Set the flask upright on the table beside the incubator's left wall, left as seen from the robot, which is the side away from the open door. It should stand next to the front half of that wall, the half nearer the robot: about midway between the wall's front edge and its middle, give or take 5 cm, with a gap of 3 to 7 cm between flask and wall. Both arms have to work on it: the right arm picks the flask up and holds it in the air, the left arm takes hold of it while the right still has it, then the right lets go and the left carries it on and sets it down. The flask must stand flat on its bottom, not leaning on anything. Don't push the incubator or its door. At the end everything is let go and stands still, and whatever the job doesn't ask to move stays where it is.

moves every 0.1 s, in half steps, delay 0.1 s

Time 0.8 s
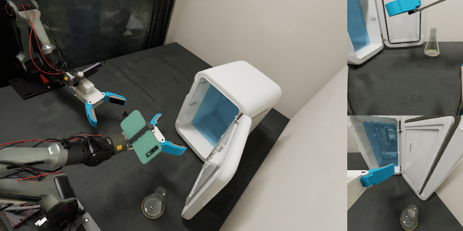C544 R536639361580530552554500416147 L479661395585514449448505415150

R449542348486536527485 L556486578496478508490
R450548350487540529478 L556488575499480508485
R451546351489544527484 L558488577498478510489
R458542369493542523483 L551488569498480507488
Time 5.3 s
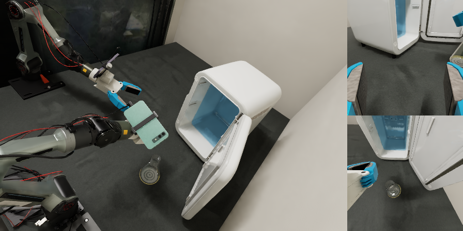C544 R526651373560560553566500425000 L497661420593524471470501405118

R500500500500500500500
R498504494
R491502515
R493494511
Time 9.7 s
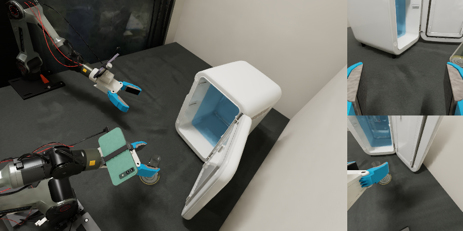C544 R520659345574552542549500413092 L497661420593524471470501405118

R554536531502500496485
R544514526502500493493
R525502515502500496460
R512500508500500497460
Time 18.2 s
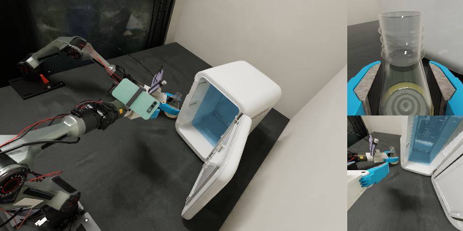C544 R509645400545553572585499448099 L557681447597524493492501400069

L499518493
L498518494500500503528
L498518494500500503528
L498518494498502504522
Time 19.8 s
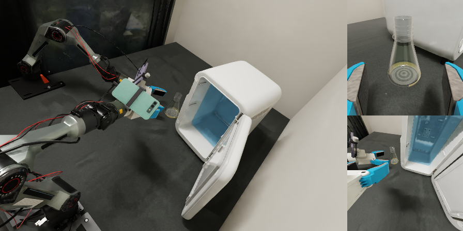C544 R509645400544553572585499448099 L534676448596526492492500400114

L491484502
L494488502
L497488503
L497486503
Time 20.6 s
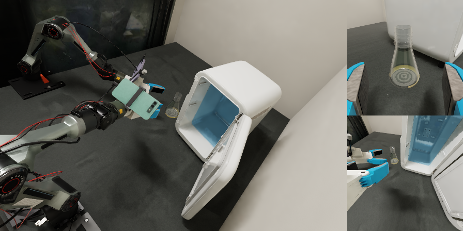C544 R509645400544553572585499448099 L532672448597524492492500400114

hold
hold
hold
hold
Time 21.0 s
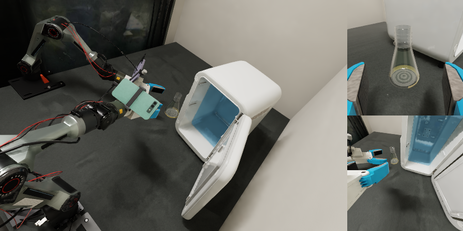C544 R509645400544553572585499448099 L532672448597524492492500400114

hold
hold
hold
hold
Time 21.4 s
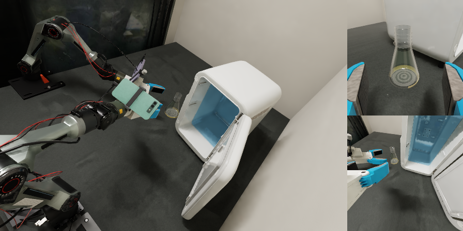C544 R509645400544553572585499448099 L532672448597524492492500400114

hold
hold
hold
hold
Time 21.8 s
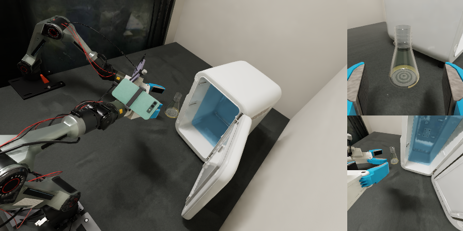C544 R509645400544553572585499448099 L532672448597524492492500400114

done
